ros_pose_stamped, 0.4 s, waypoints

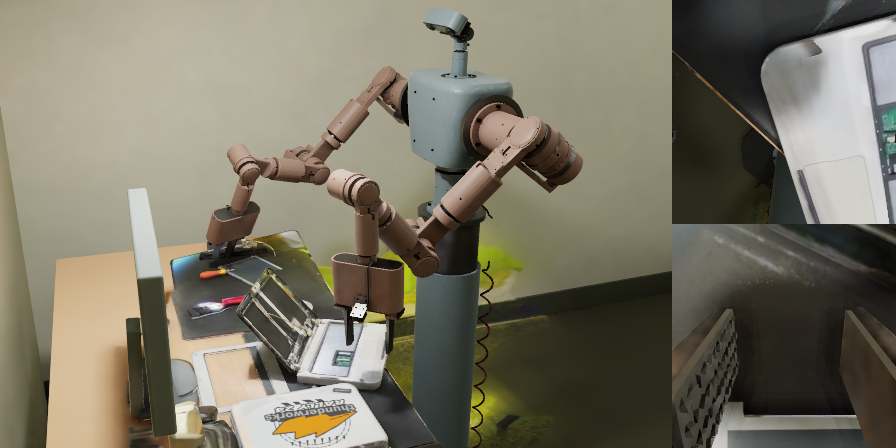R 570 -350 31, 20 -43 -88, -92 -40 -1, 37. L 414 428 117, -3 2 -100, 68 -73 -4, 82. Camera 938 1679 873, -32 -88 -34, -94 34 0
right_pose: {position: {x: 0.5700, y: -0.3504, z: 0.0307}, orientation: {x: 0.811, y: -0.533, z: 0.206, w: 0.127}}
right_gripper: {position: 0.0372}
left_pose: {position: {x: 0.4142, y: 0.4277, z: 0.1168}, orientation: {x: -0.930, y: -0.367, z: 0.012, w: 0.014}}
left_gripper: {position: 0.0816}

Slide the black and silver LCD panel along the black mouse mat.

right_pose: {position: {x: 0.5662, y: -0.3490, z: 0.0267}, orientation: {x: 0.810, y: -0.533, z: 0.208, w: 0.128}}
right_gripper: {position: 0.0370}
left_pose: {position: {x: 0.4140, y: 0.4278, z: 0.1167}, orientation: {x: -0.930, y: -0.367, z: 0.012, w: 0.014}}
